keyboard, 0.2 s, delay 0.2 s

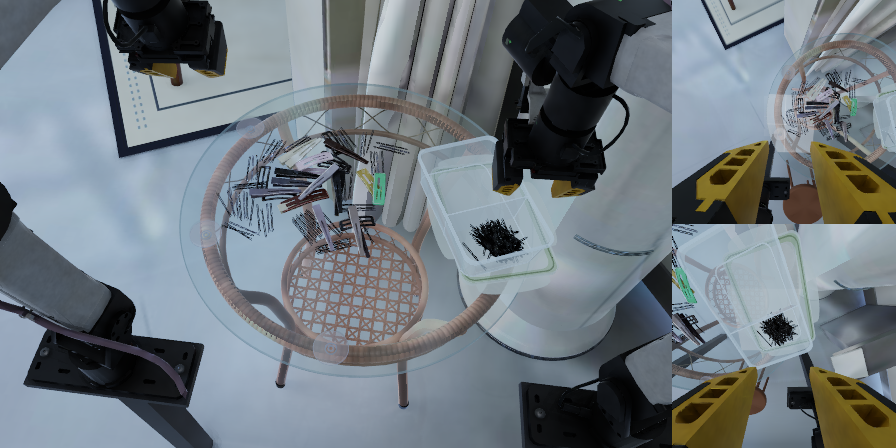R 243 540 409, 3 100 7, 99 -3 -10, 50. L -173 443 512, 8 95 31, 99 -6 -9, 41. Camera 695, 0 84 55, 100 0 0

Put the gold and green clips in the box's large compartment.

R> d10 r20 w4 i2 z10 L> d22 f12 w1 k1 q1 x1
